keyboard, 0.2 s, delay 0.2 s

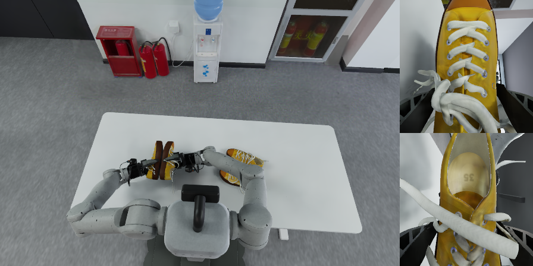R -171 1187 516, -99 2 -16, -3 -100 4, 75. L -218 1191 515, 92 4 39, 4 -100 1, 77. Camera 1321, 1 86 52, 100 -2 0

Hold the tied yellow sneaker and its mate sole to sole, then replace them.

R> d4 f2 s3 k4 e3 l5 x41 L> a6 f3 w9 i3 e3 j5 x40
